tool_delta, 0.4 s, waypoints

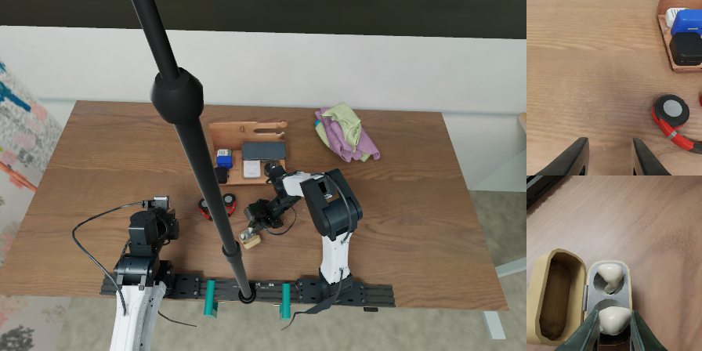R -19 957 344, -68 61 -40, -48 4 88, 18. L -276 855 355, 2 56 83, 100 0 -2, 26. Camera 1001, 1 87 49, 100 -1 0

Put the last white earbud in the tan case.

R500500500500500500515 L500500500500500500499
